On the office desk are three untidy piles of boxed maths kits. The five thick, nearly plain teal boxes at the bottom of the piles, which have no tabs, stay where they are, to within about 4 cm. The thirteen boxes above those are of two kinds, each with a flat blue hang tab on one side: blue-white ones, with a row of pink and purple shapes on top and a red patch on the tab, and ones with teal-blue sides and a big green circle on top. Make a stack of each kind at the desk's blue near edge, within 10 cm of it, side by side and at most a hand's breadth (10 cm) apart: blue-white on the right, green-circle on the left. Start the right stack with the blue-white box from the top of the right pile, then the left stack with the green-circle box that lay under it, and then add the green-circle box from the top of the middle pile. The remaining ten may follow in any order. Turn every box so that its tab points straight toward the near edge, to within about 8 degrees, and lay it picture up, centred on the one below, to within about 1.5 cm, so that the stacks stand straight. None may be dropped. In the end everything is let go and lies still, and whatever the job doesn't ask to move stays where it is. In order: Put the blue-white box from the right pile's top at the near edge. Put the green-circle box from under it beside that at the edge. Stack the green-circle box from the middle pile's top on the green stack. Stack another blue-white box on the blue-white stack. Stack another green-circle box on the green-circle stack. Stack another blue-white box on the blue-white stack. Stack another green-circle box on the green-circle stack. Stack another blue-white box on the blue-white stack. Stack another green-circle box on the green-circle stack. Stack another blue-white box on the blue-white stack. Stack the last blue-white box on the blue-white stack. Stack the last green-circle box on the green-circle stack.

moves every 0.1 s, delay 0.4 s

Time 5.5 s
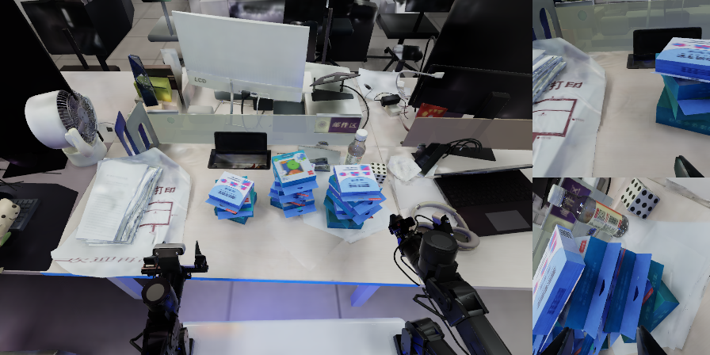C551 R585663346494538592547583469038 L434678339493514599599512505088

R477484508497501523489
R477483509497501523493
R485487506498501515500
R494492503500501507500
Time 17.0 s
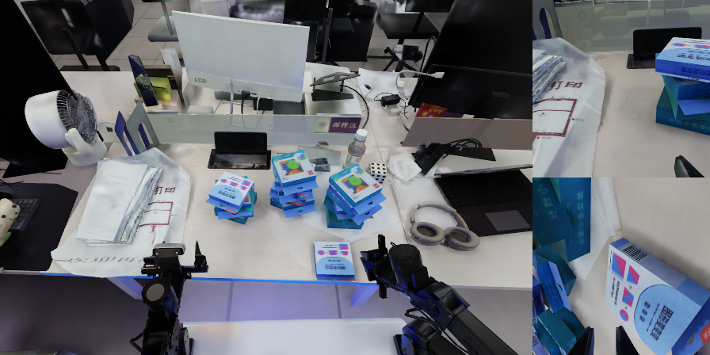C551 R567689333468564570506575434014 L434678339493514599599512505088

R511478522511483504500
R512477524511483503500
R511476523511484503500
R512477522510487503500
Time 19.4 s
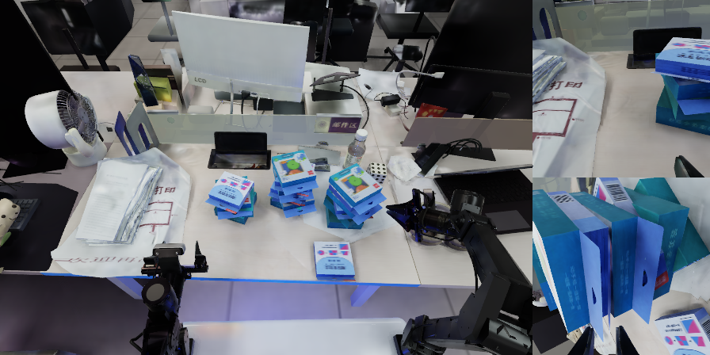C551 R587673362434545560523588459014 L434678339493514599599512505088

hold
R494504505
R489509510499500501500
R489511511
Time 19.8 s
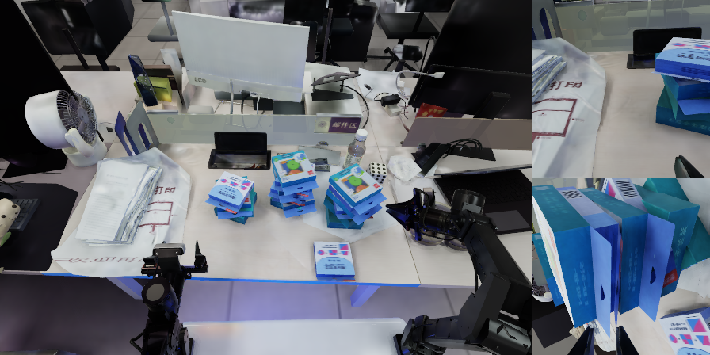C551 R586672362432543560522589461014 L434678339493514599599512505088

R492511511
R495507510
R497504509
R497503508
R497502508
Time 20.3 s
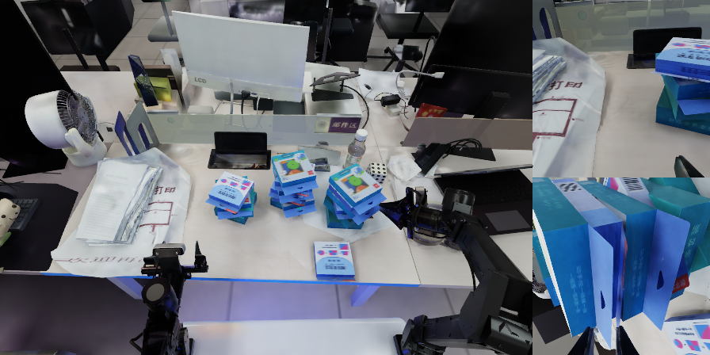C551 R582674364430541559521590462014 L434678339493514599599512505088

R498499507
R500496505
R501495505
R500495505
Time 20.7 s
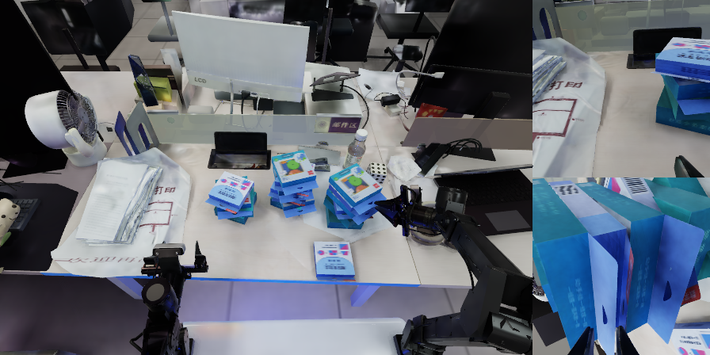C551 R580675367431542559521590461014 L434678339493514599599512505088

R497499508
R493504511
R496504509500502500486
R501501506500502500486
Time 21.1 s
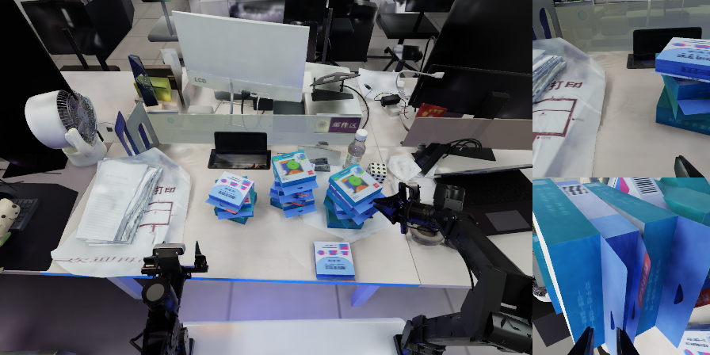C551 R579674368431542559521590461014 L434678339493514599599512505088

R502501503
R502500503
R505491497500502499500
R509482491501502498500
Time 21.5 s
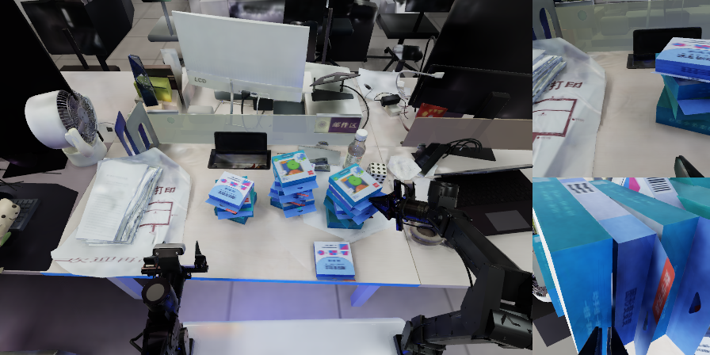C551 R576673370430541559521590461003 L434678339493514599599512505088

R507463492506501501499
R503450496510500504499
R501442495514503507499
R503442492514507508499
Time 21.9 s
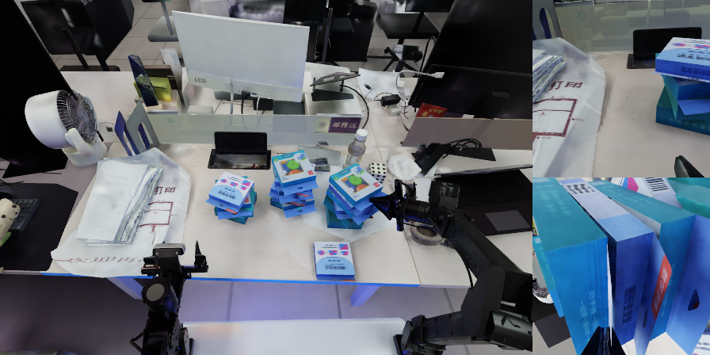C551 R577672369431542559521590461002 L434678339493514599599512505088

R502463495509506505499
R501484499504502503499
R500498501
hold
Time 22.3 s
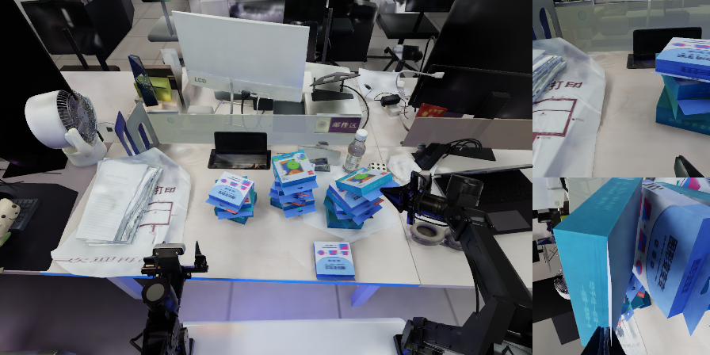C551 R579654367432530567515595472002 L434678339493514599599512505088

R500497502
R500497502
R500498501
hold
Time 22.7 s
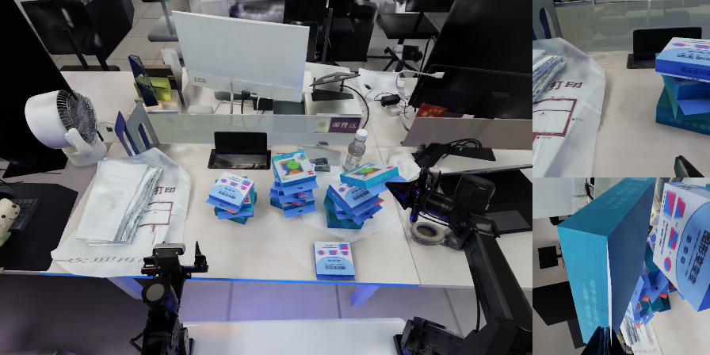C551 R579648365433524570510597476002 L434678339493514599599512505088

hold
hold
hold
R488501493500502500499
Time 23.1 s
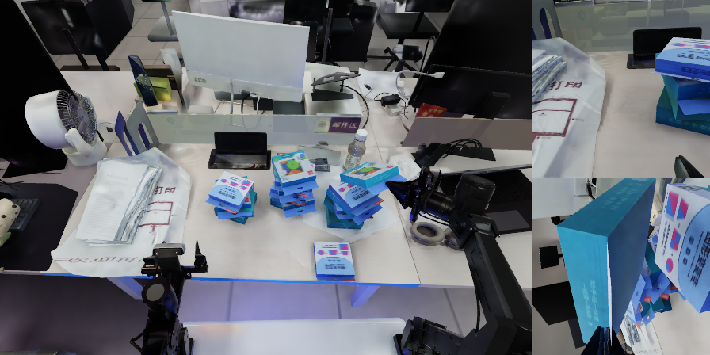C551 R579648366433524570510597477002 L434678339493514599599512505088

R475502485500504500499
R469502481500505500499
R472502483499507500499
R474504485499508500499
R474505485499509500499
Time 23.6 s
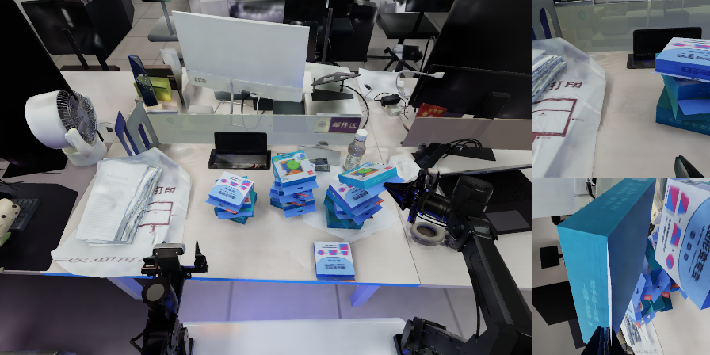C551 R576648364433523571510597477002 L434678339493514599599512505088

R474506486499509500499
R475505486500510500499
R488503494500508500499
R488504495500509500499
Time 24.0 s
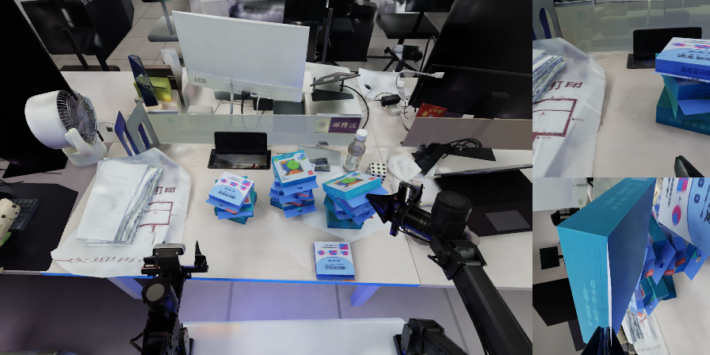C551 R563649355436524573509597476002 L434678339493514599599512505088

R481507492500510500499
R474509488500510500499
R489504496501510500499
R491505498501511501499
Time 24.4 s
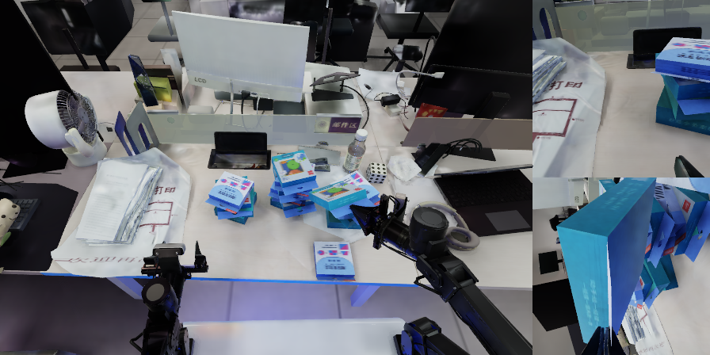C551 R553650348439524575508597475002 L434678339493514599599512505088

R483509495501512501499
R475514491500512500499
R489507498501511500499
R491507500501512501499
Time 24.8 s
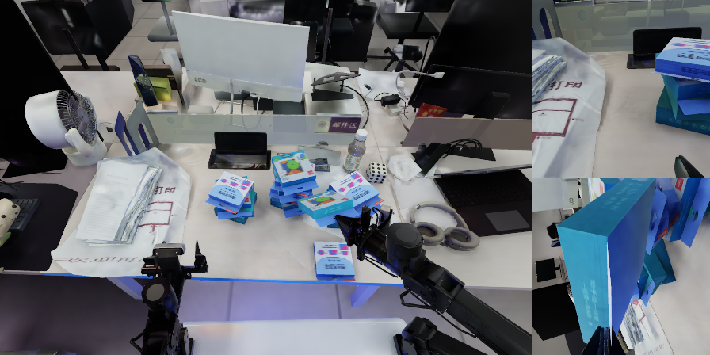C551 R543654343445526579507596473002 L434678339493514599599512505088

R484511497501512501499
R477517493501512501499
R489508499502510501499
R490506501502510502499
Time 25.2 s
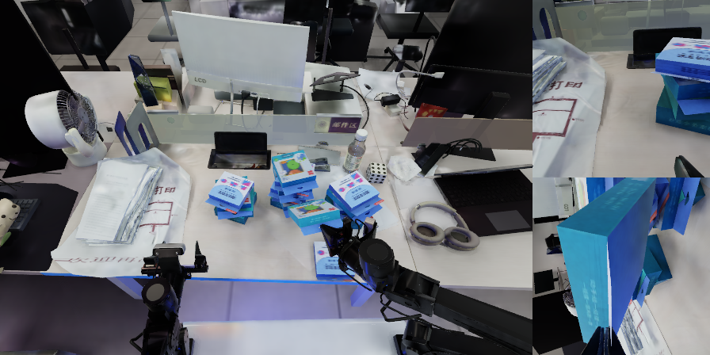C551 R534659339451527583505596472002 L434678339493514599599512505088

R484510499502511501499
R477517496501511501499
R489508499502509501499
R491508501502509502499
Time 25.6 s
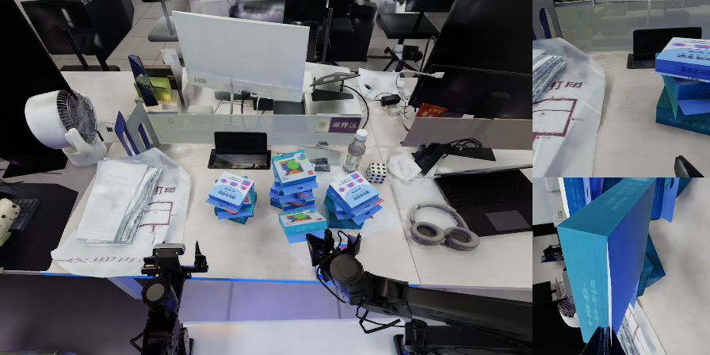C551 R525666335457528586504596471002 L434678339493514599599512505088

R485512502502510501499
R479520499502509500499
R490510501502508500499
R492510501502508501499
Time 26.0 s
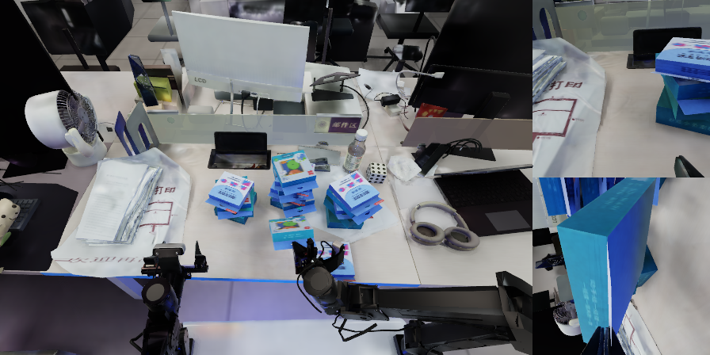C551 R516672332461529587502595469002 L434678339493514599599512505088

R488515501501509500499
R483525498499508499499
R493514500500507499499
R499516497495506499499
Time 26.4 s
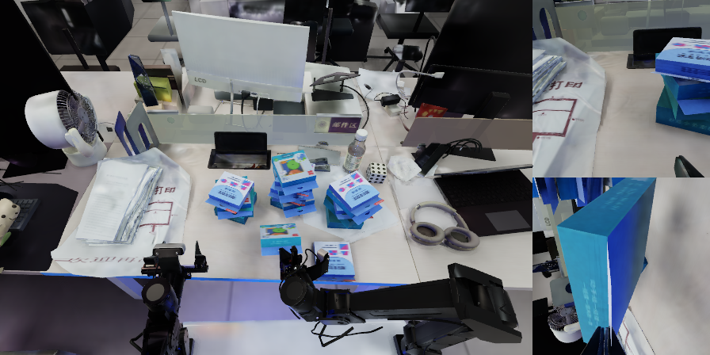C551 R507679331466529589499595468002 L434678339493514599599512505088

R499522494490506499499
R501522494492505498499
R505521493489504497499
R506522492485503498499
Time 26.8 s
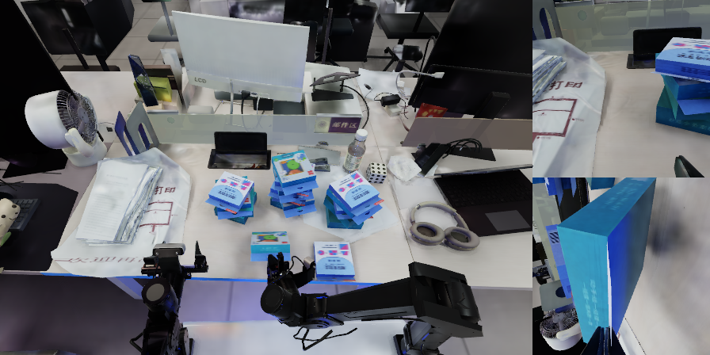C551 R500687329469533589497593464002 L434678339493514599599512505088

R507524492482502498499
R507524493482502498499
R507521496484502497499
R508519497487502497499
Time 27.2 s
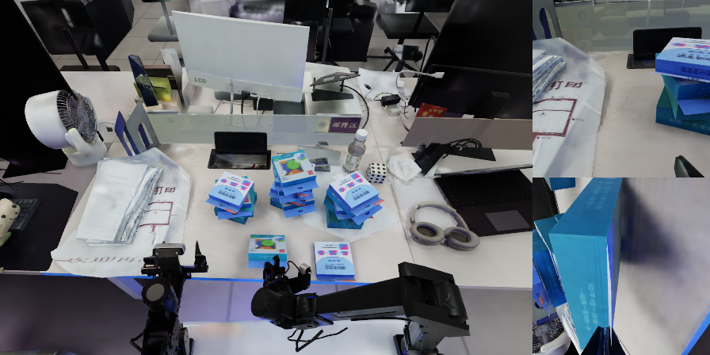C551 R498695326471547584496587450002 L434678339493514599599512505088

R508516498491502497499
R508511500495502497499
R507508501498502497499
R507507502500502497499
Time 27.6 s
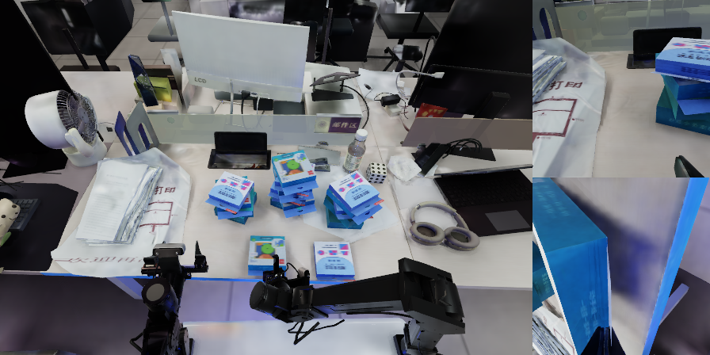C551 R498703323471566570496572431002 L434678339493514599599512505088

R507508502501501497499
R507508502501501497499
R507509502501502497499
R507507502502502497499
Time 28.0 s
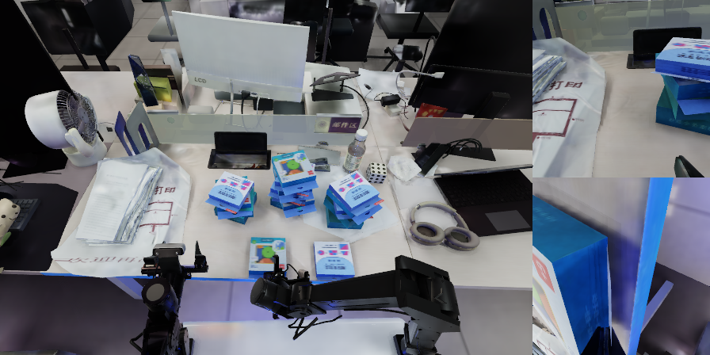C551 R498707322471572563496565424002 L434678339493514599599512505088

R507504502502502497499
R507502503502501497499
R508501503502502497499
R507501502502501497499
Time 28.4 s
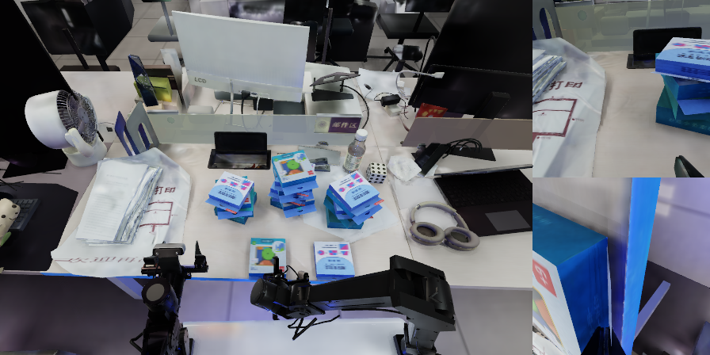C551 R498710322471572562496564424002 L434678339493514599599512505088

R507501502502501497499
R507501503502502497499
R506500503502501497499
R504500502502501498499
R502500501
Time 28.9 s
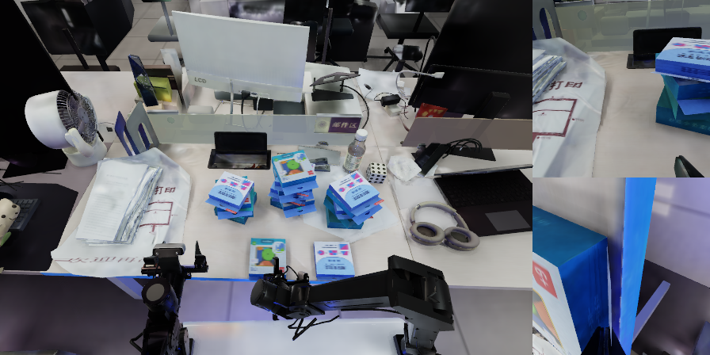C551 R498710322471572562496564423002 L434678339493514599599512505088

hold
hold
hold
hold
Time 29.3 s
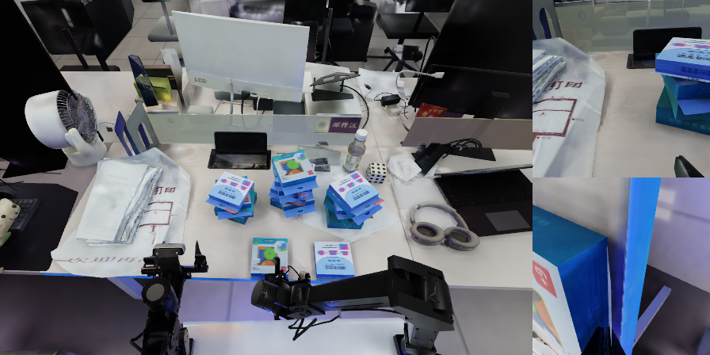C551 R499711322473572564496565424002 L434678339493514599599512505088

R500500500500500500514
R500500500500500500508
R501499499500500500505
R501498497
R503490490500500500505
R504481482499500501505
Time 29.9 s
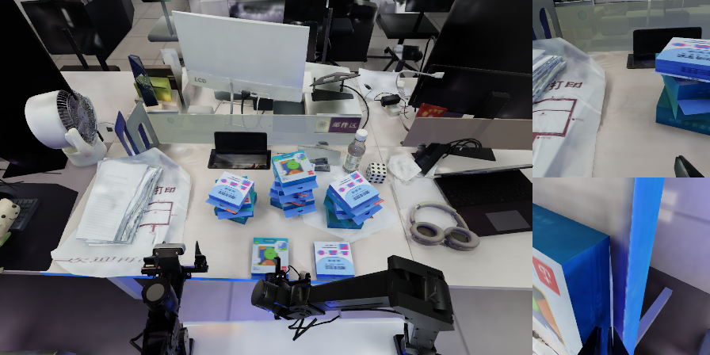C551 R499710323473572564496566425005 L434678339493514599599512505088

R508467489501499501500
R512457501503499500500
R515462516507499500500
R517473524509498499500
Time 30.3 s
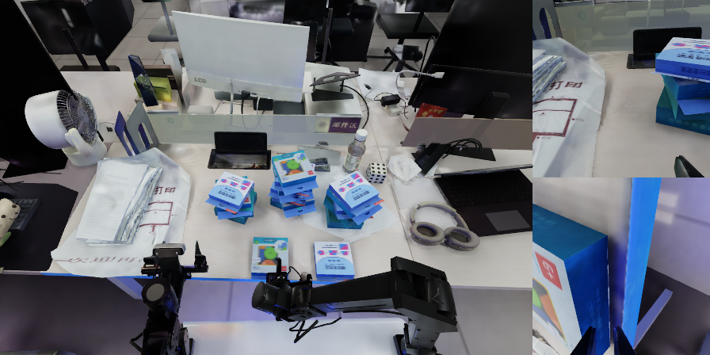C551 R501708321474572565497566425013 L434678339493514599599512505088

R518480528510497498500
R509486517506497499500
R507485518508497500500
R512485522510496500500
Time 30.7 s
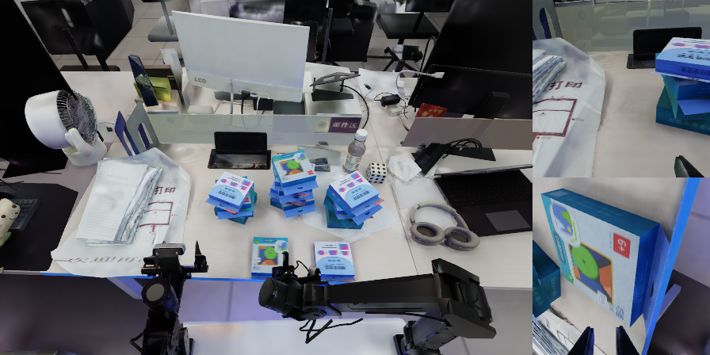C551 R505695322473567569497571429014 L434678339493514599599512505088

R515480529513496501500
R513478529514495501500
R513478529515495500500
R510480525513495500500
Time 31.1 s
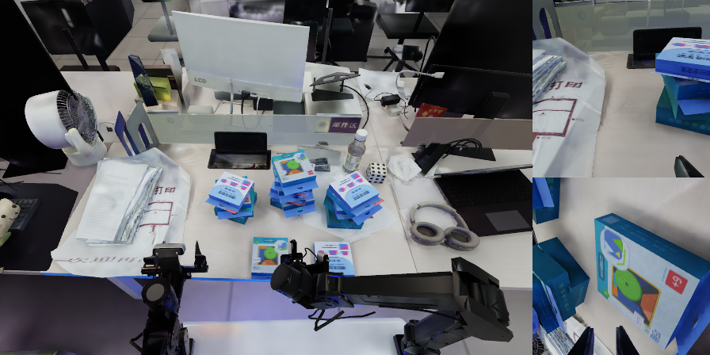C551 R510690329473562574500577436014 L434678339493514599599512505088

R509480525512494500500
R510479526511493501500
R511478528512493501500
R504484517508494501500
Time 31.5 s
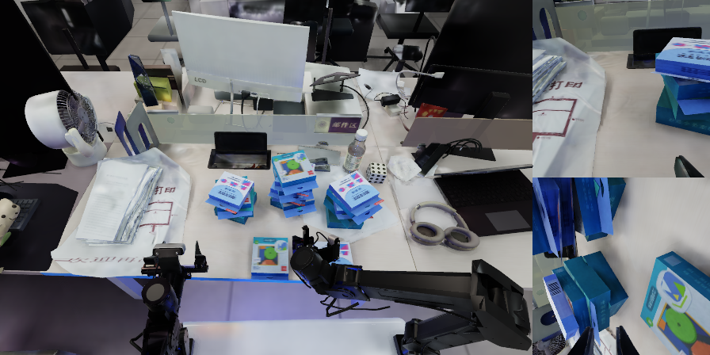C551 R518683343471547584502588452014 L434678339493514599599512505088

R503484516507495501500
R505483518506495501500
R508482520506496502500
R504484516505495502500
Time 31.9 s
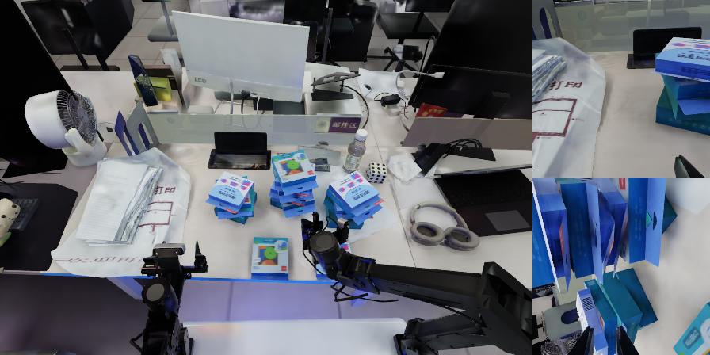C551 R525677353469536588504593464014 L434678339493514599599512505088

R501486512505495502500
R499486510505495502500
R498487508504496502500
R498489507503496502500
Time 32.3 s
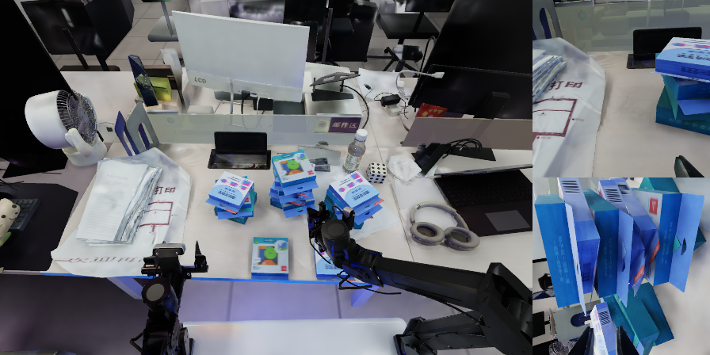C551 R529674360468531590506595470014 L434678339493514599599512505088

R497489506503496502500
R497489506503496502500
R497489506503496502500
R497490506503496502500
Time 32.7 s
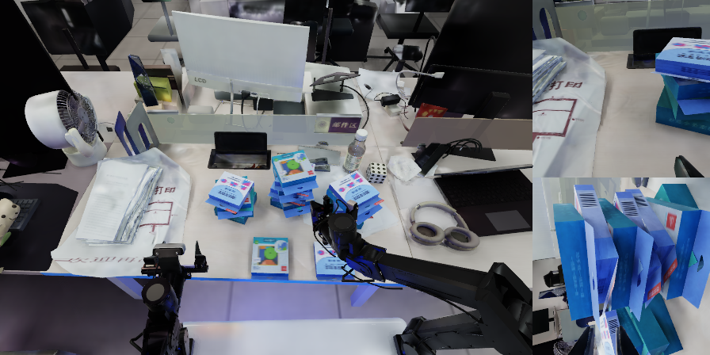C551 R532671364467528590506596473014 L434678339493514599599512505088

R495491504502496502500
R494492501502497502500
R493493500502497502500
R494494500502497501500
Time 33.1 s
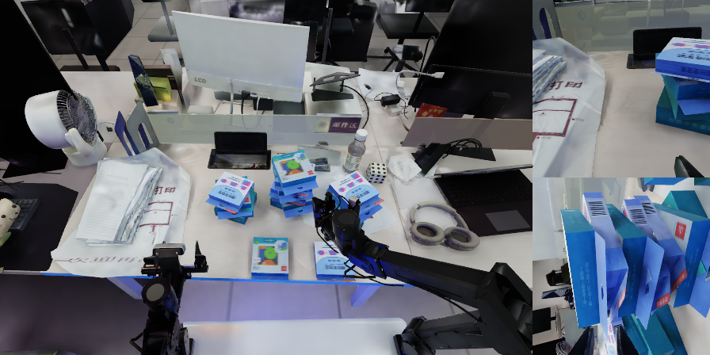C551 R533670367466526590506596474014 L434678339493514599599512505088

R495494500502497501500
R495494500501497502500
R495495500501498502500
R497496500
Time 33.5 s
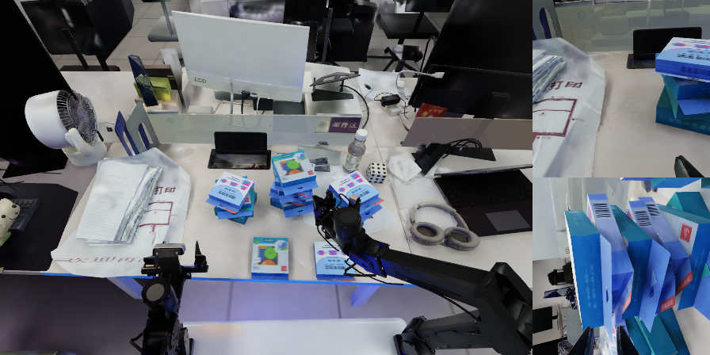C551 R533669367466526590506597475014 L434678339493514599599512505088

R499498500
hold
hold
R497503507
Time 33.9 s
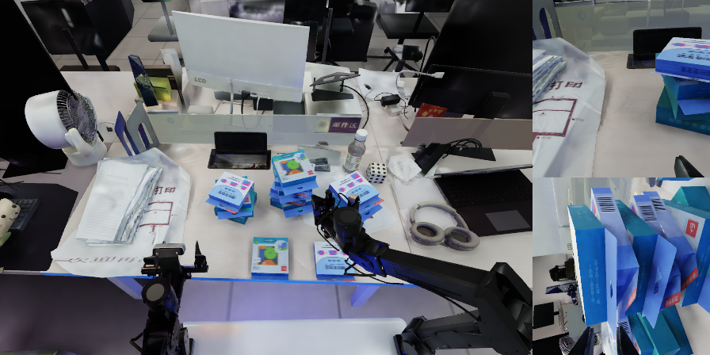C551 R532668367464524590506597476014 L434678339493514599599512505088

R495508515
R495510517
R496508515
R496505514
R496506513
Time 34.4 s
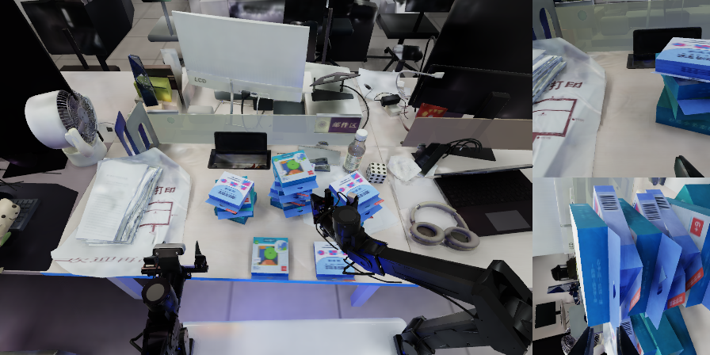C551 R531669369463524590505597476014 L434678339493514599599512505088

R496504512
R497502510
R498500508
R498500507
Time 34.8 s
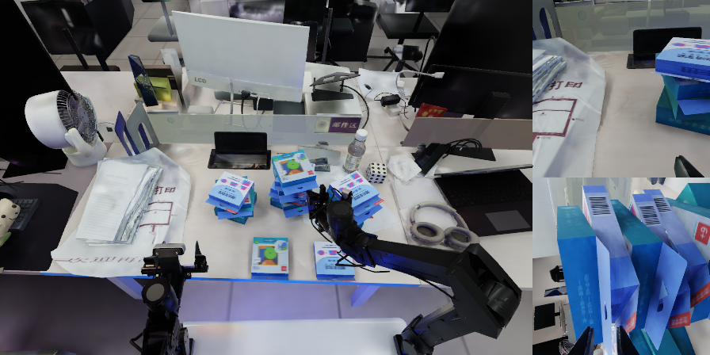C551 R529672375463524590505597476014 L434678339493514599599512505088

R498495508
R498490509
R498497509
R498505509
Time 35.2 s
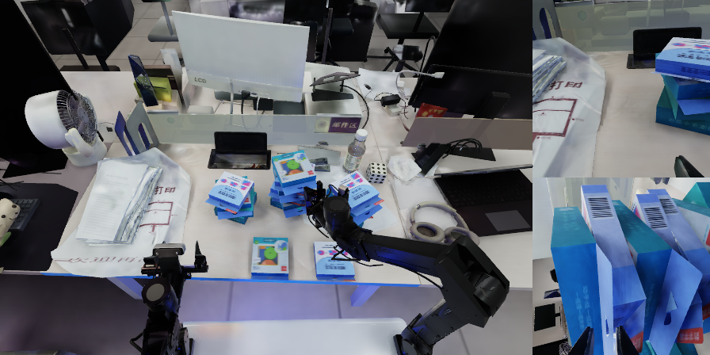C551 R528672378463524590505597476014 L434678339493514599599512505088

R499507506499500498485
R500502503500500498485
hold
R500499501
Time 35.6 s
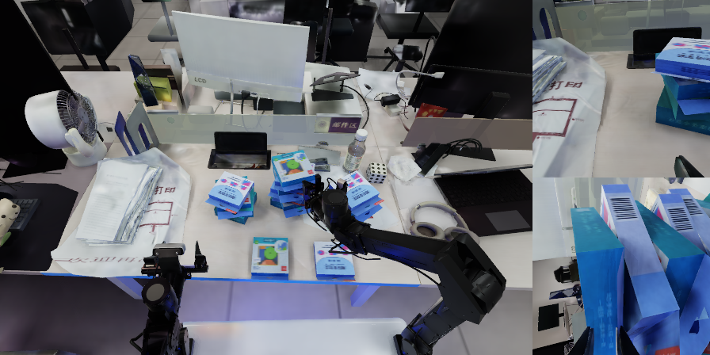C551 R526669382463523590504597477014 L434678339493514599599512505088

R502490495
R503482490
R504463493
R502451498
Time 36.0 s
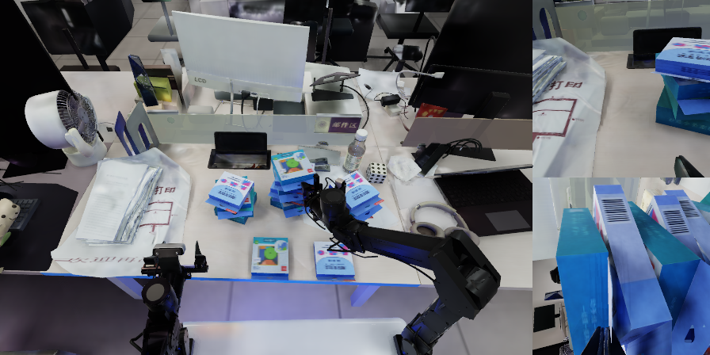C551 R526671383463524590505597476002 L434678339493514599599512505088

R503446494500505500499
R505449487499508500499
R505471490498507499499
R506488497500504500499
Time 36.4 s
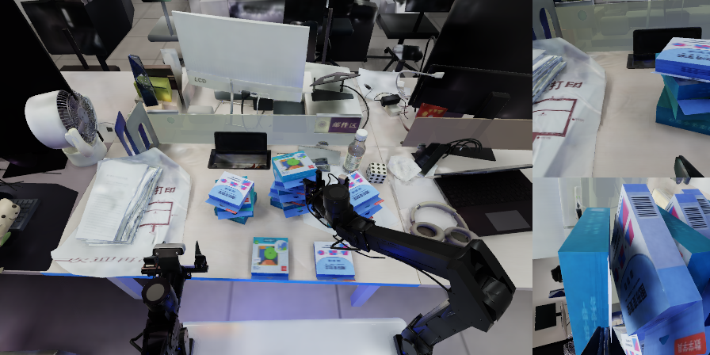C551 R526661381463524590505597477002 L434678339493514599599512505088

R505501500
R503500501
R503498501
R503497501
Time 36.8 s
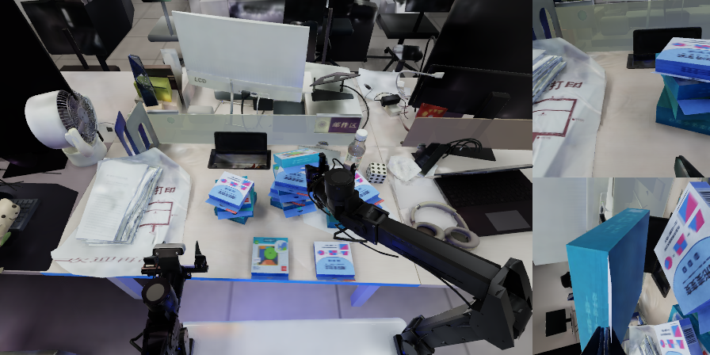C551 R526645378467524592504597476002 L434678339493514599599512505088

R502497501
R501498500
R501498500
hold
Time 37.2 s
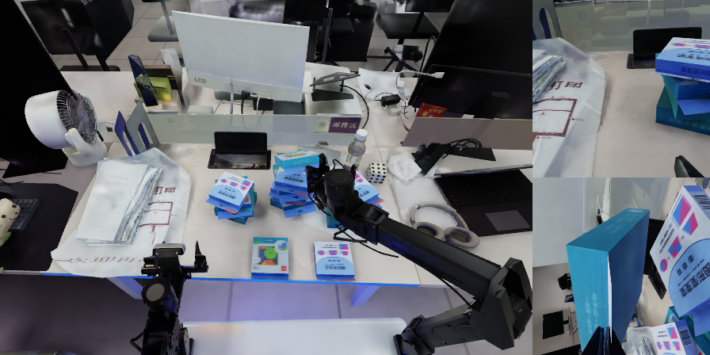C551 R527646378468525592504597476002 L434678339493514599599512505088

hold
hold
hold
hold
